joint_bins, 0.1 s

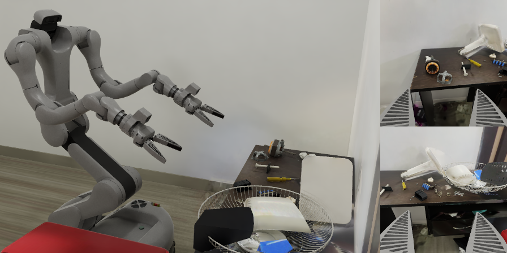R joints -68 0 0 -102 -1 -54 1, 516 -224 151, 90 0 -44, 1 -100 1, 119. L joints 68 0 1 -102 0 54 1, 515 223 152, 90 0 -44, 0 -100 -2, 119. Base. Camera 1260 -1548 820, -42 84 -34, 89 45 0

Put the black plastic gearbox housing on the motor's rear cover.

128 128 128 128 128 128 128 253 128 128 128 128 128 128 128 252 132 128 127
